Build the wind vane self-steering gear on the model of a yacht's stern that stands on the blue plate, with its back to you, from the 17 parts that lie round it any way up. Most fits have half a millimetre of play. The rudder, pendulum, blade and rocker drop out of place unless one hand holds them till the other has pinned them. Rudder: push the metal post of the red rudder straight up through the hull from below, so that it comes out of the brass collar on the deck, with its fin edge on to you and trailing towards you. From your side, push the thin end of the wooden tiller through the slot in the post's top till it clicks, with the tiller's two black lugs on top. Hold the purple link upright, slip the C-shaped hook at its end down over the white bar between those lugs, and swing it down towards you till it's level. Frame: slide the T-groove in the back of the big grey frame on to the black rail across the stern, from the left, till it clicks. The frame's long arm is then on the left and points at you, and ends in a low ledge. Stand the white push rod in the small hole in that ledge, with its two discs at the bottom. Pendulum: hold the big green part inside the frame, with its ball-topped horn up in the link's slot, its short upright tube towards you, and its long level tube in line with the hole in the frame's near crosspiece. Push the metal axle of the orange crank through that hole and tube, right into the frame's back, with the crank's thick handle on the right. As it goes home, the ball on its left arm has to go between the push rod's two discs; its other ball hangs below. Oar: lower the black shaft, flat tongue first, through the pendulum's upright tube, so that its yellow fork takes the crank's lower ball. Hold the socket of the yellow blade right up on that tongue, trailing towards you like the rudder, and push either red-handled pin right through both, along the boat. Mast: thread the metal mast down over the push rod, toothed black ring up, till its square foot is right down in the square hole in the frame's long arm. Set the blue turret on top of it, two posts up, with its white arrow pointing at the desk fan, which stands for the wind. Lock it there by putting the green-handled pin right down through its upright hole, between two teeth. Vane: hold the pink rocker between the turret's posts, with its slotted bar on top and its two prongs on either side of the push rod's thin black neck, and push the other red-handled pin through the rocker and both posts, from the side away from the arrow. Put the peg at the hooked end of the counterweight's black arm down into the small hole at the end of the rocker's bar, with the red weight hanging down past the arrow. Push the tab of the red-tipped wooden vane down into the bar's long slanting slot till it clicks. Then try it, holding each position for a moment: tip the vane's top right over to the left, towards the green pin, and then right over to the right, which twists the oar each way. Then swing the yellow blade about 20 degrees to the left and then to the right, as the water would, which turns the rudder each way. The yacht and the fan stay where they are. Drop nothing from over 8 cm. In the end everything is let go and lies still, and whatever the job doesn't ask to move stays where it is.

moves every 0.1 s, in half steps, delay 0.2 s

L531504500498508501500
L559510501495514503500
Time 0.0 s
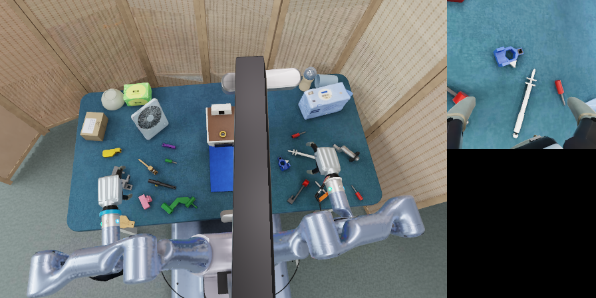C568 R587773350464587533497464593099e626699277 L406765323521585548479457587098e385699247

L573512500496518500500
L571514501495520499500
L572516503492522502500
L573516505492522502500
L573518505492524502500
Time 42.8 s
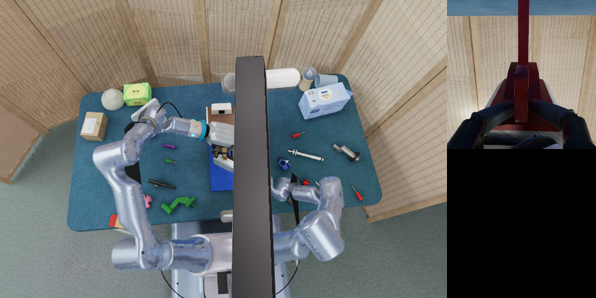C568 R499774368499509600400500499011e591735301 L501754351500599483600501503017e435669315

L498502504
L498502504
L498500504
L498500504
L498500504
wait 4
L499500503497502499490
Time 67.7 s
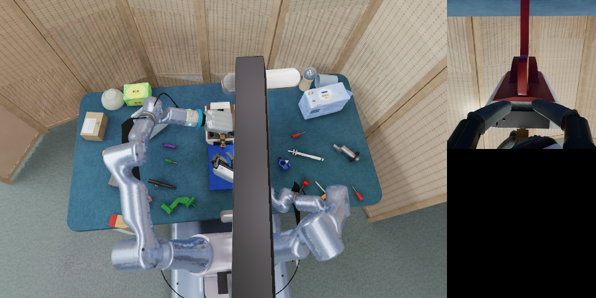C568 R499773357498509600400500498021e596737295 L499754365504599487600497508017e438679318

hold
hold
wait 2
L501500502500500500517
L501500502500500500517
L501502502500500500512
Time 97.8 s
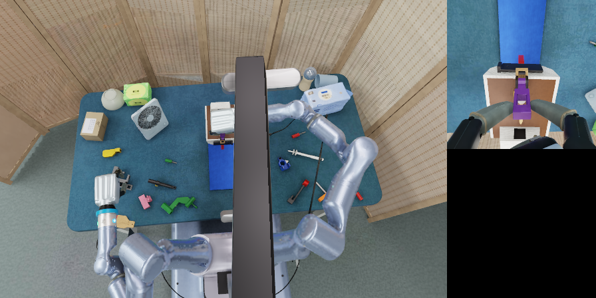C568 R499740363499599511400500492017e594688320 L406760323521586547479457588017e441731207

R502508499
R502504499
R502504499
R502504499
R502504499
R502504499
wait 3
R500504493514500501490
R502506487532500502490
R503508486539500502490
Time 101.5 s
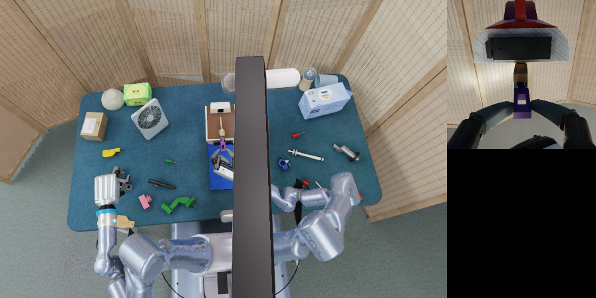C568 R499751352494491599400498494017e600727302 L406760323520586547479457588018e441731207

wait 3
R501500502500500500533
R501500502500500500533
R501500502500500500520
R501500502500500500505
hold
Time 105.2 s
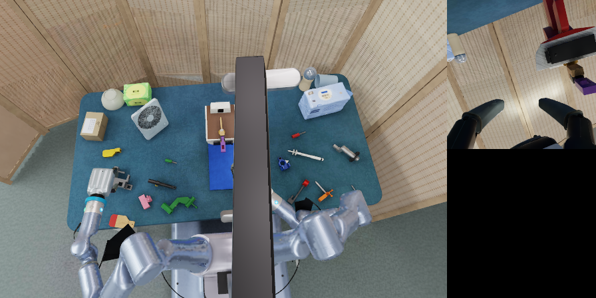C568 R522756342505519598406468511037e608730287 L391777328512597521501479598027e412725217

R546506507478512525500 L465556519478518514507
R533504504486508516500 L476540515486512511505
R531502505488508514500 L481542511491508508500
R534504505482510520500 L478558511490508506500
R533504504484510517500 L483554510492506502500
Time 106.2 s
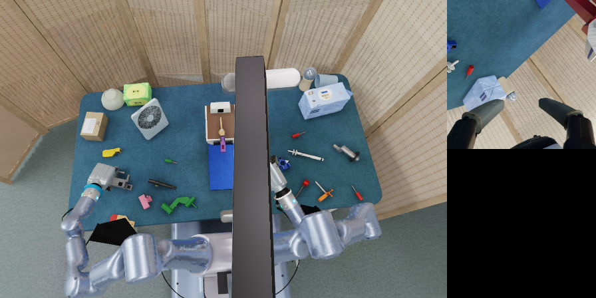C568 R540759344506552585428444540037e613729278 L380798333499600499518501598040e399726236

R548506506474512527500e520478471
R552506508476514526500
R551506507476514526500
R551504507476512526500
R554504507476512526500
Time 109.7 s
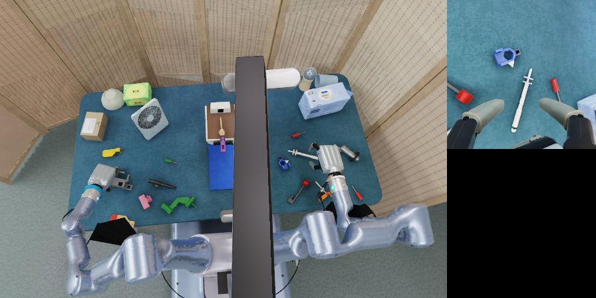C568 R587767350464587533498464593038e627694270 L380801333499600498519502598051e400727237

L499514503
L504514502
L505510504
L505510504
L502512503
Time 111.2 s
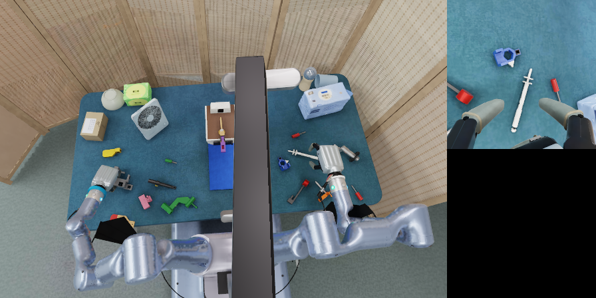C568 R587767350464587533498464593038e627694270 L380807334499600499519501598035e402731240

hold
L514476503500504500490
L525452506499508498490
L547436511498518501490
L563434515498524501490
L570446516498528501490
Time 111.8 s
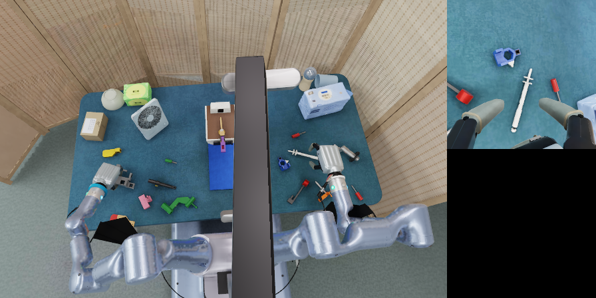C568 R587767350464587533498464593038e627694270 L385800335501600499523501597035e400728239

L559460516498528501490
L555468513498526501490
L559468516497528499490
L563470515497532499490
L548476513499524498490
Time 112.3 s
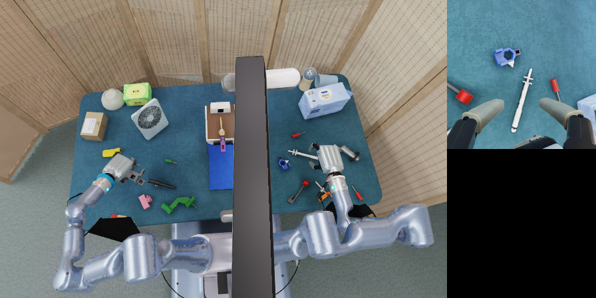C568 R587767350464587533498464593038e627694270 L401789338501600497544503590035e393719241

L549478512498526497490
L557476512496532498490
L545478512499524498490
L544478511499524498490
L552476513497532499490
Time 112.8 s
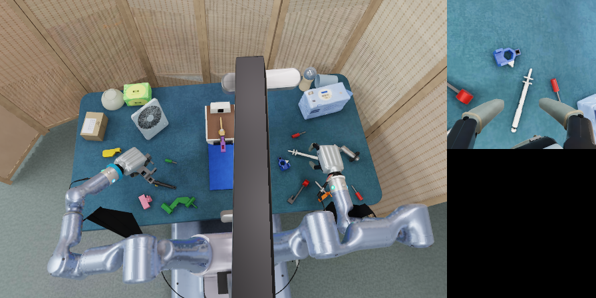C568 R587767350464587533498464593038e627694270 L415783342501600495565503576035e390716250

L545478512499524498490
L542480512499524498490
L552478513496532498490
L545478512498524497490
L544478511499522498490
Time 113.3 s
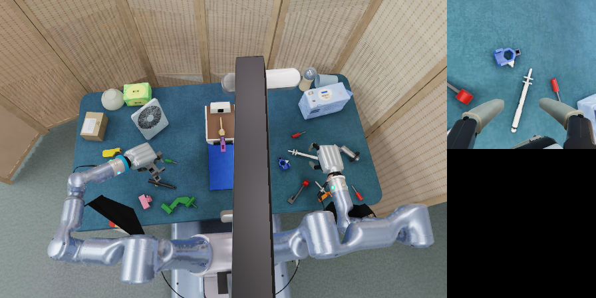C568 R587767350464587533498464593038e627694270 L424780344501600493578504562035e389714260

L554478512497530499490
L547478511499524498490
L546478510499522498490
L554476512499528498490
L552476513499526498490
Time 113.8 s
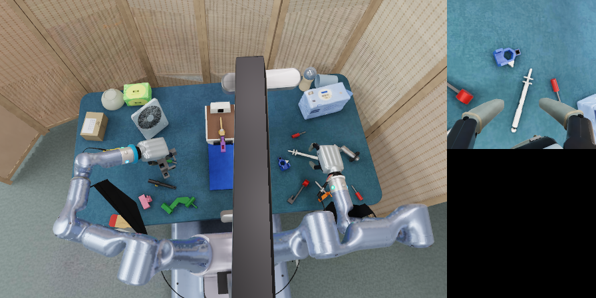C568 R587767350464587533498464593038e627694270 L437774347501600490591503541035e391711275

L554478512498522497490
L561478512498524497490
L569472514498526497490
L566474512499522498490
L559480509499516498490
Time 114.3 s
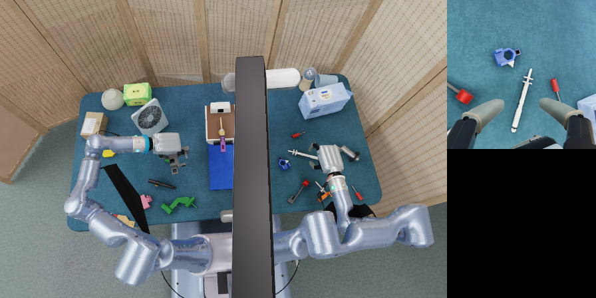C568 R587767350464587533498464593038e627694270 L451768351500599489598502520035e397709289

L549484508499512498490
L539488507499510498490
L525490503500506500490
L522494501498504501490
L521496504
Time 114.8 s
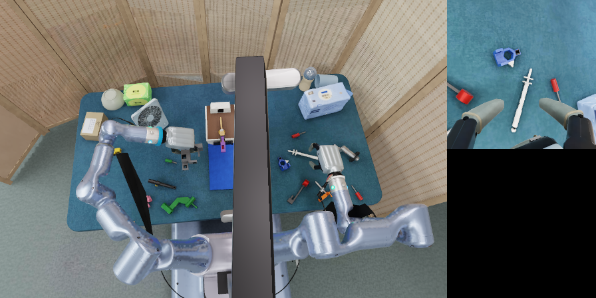C568 R587767350464587533498464593038e627694270 L463764353500599488600501509035e404707299

L521496504500502500490
L517496501
L515496502500502500490
L516496504
L515496502500502500490
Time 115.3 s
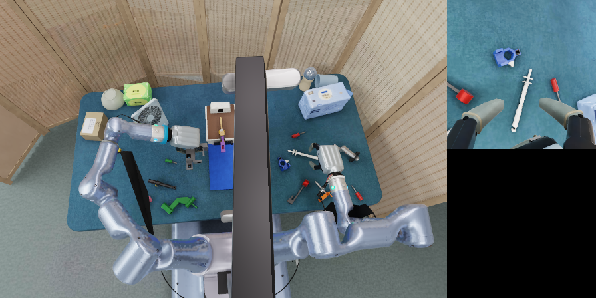C568 R587767350464587533498464593038e627694270 L467763354499599488600501507035e406706301

L511498503
L507498500
hold
hold
hold
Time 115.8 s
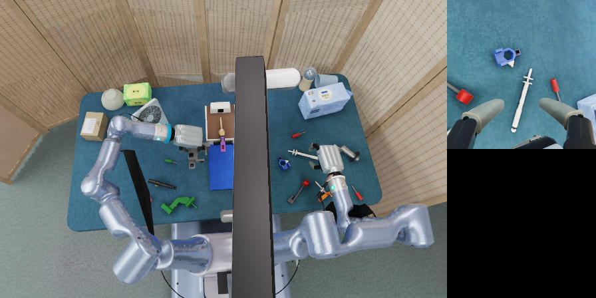C568 R587767350464587533498464593038e627694270 L470762354499599488600501506035e407706302

hold
L503502505499502498490
L506502510
L510500508498502497490
L512500504
L512500504
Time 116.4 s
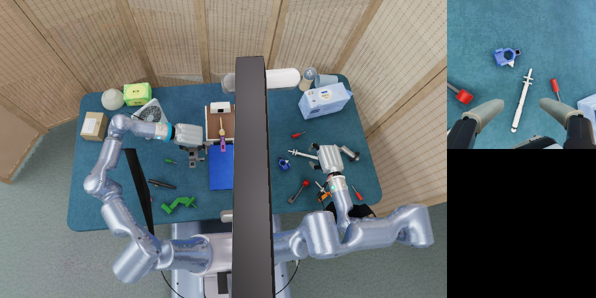C568 R587767350464587533498464593038e627694270 L470763356500599488600501505035e409706304

L511498503
L505498501
hold
hold
hold
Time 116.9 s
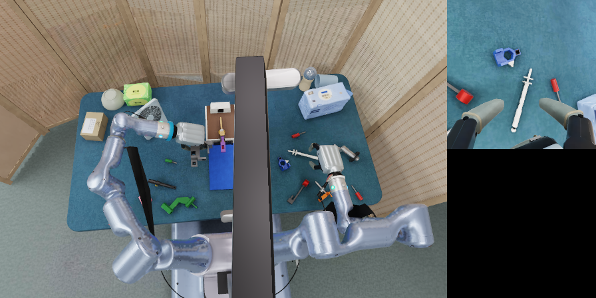C568 R587767350464587533498464593038e627694270 L472763356500599487600500505035e411706305

L506500499501502497490
L510500501
L513498499
L514496501
L514496501
L517496501
L517496501
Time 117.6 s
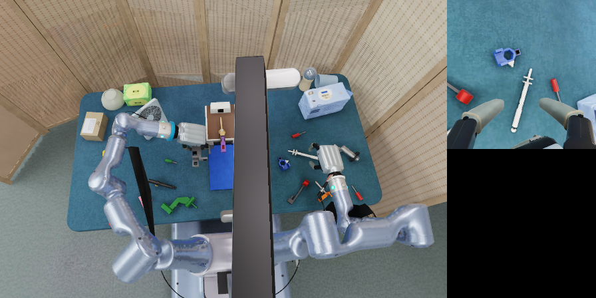C568 R587767350464587533498464593038e627694270 L473763356501599487600500504035e412707306

L513496502
L510496501
L510496501
L510496501
L510496501
L510496501
L508496502
L508496502
L510496501
L510496501
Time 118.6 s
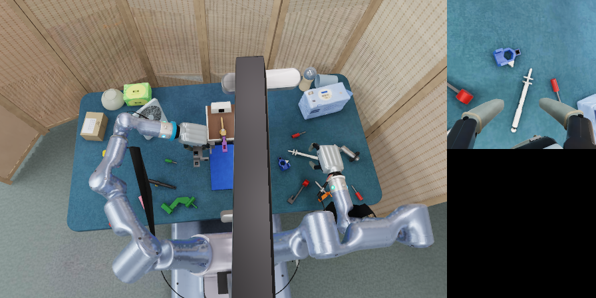C568 R587767350464587533498464593038e627694270 L474763356500599487600500504035e412707306

L507496500
L507496500
L507496500
L503496501
L497498499
L492500498
L493500500
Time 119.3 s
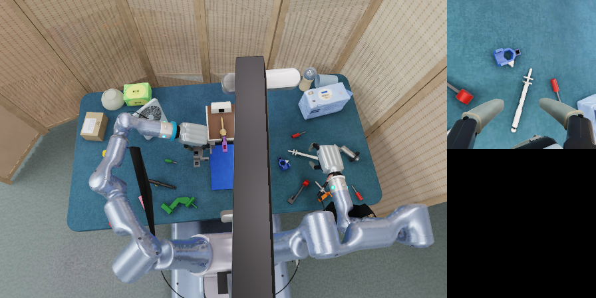C568 R587767350464587533498464593038e627694270 L475763356500599487600500504035e412707306

hold
hold
hold
hold
hold
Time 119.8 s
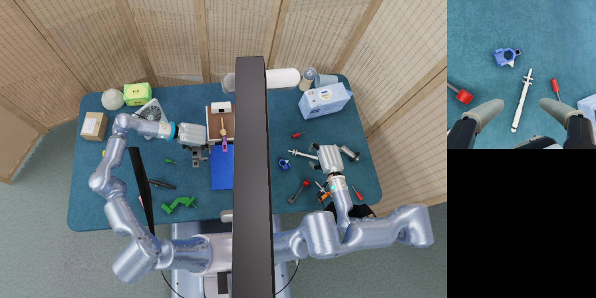C568 R587767350464587533498464593039e627694270 L473763356501599487600499504035e412707305

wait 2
L501498497
L502494496502496499490
L501496497
L495500503
L497500502
L497500502
hold
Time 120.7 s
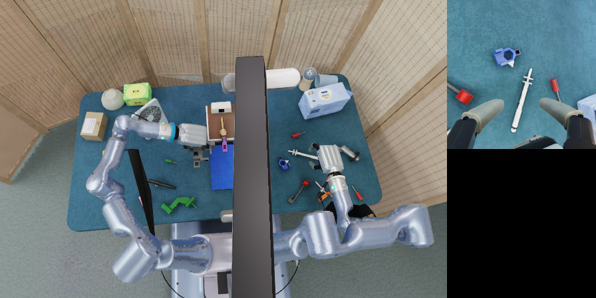C568 R587767350464587533498464593039e627694270 L474763355502599488600498505035e410708304

L497500502
hold
hold
hold
hold
L498502501
L497504502
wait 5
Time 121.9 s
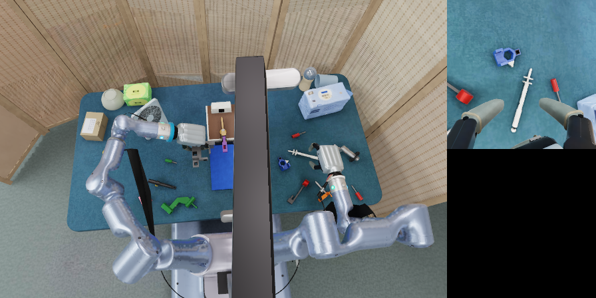C568 R587767350464587533498464593039e627694270 L473763356502599488600499506035e410708304

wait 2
L506498499
L511498498
L512498500
L512500500
L514500501
L514500501
L509500499
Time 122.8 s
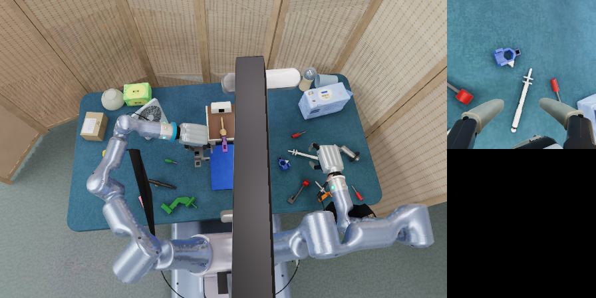C568 R587767350464587533498464593039e627694270 L475763356502599488600499506035e410708304

L504498500
hold
hold
L506500499
L513500499
L516500500
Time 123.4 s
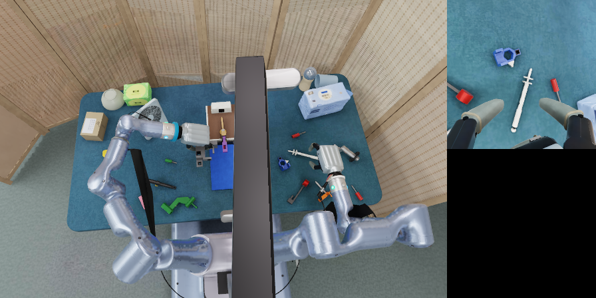C568 R587767350464587533498464593039e627694270 L477763356502599488600499506035e411708305

L516500500
L511498498
L503500498
L502500499
hold
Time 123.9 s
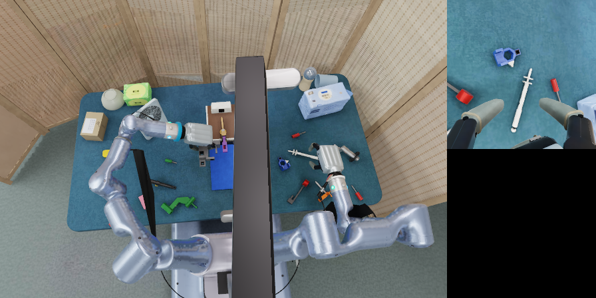C568 R587767350464587533498464593039e627694270 L480763356502599488600499506035e412708305

hold
L506500499497502499490
L512500497
L512500497
L511500498
L512500497
L509500499
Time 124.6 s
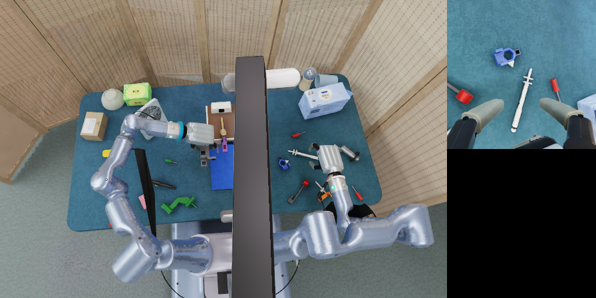C568 R587767350464587533498464593039e627694270 L481763357502599487600499505035e413708306

L503500498
hold
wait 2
L501500497500500500514
L501500497500500500514
L501500497500500500513
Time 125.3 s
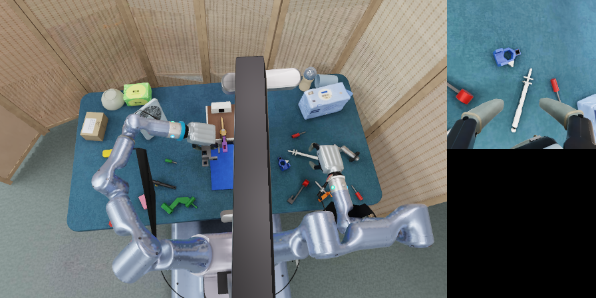C568 R587767350464587533498464593039e627694270 L483763357502599487600499505035e413708306

hold
hold
L498500504
L497484507502494492505
L498466508505488481505
L499466510506484475508
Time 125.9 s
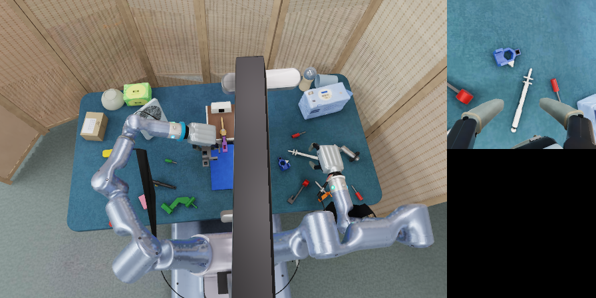C568 R587767350464587533498464593039e627694270 L483762356503599487600497505036e412709305

L500474512507482477508
L502484508507482477512
L502486508508484474510
L502492508506484475514
L503494510505482474512
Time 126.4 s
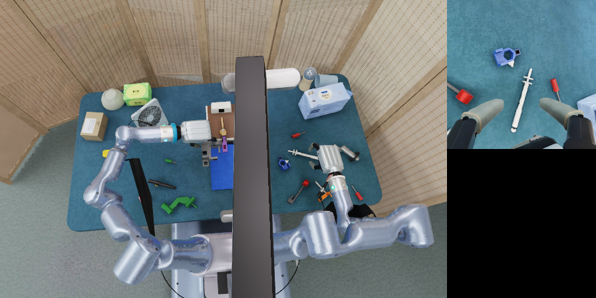C568 R587767350464587533498464593039e627694270 L483756358524597495596477518046e406716296

L503496510505482474518
L503496510506482475515
L503496510506484475521
L505498511505484474516
L502498511505482474522
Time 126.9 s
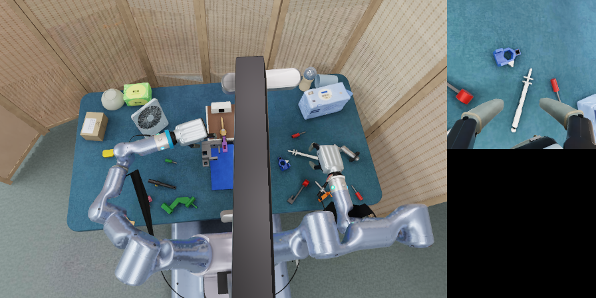C568 R587767350464587533498464593039e627694270 L484754361544590506585456529069e407728286

L502496508506484475517
L501496506502490485509
L503498501500496493500
hold
hold
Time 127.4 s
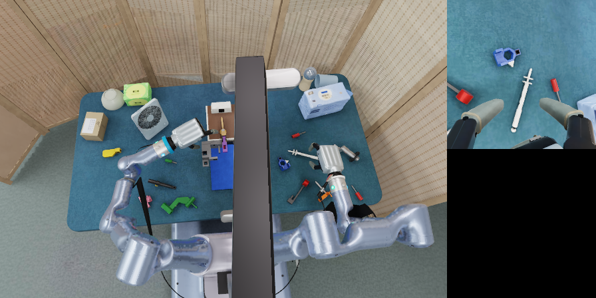C568 R587767350464587533498464593039e627694270 L484754363557580516573441536091e412737280

hold
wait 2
L505498501
L511500503
L512500500
L513502499
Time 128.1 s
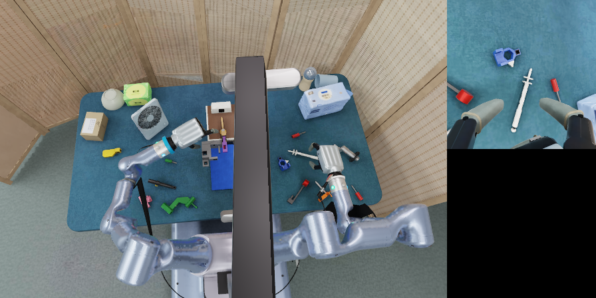C568 R587767350464587533498464593039e627694270 L485754363558580517571440536091e412737279

L516502500
L516504500
L512504497
L507504496e496494505
L507504496e493494504
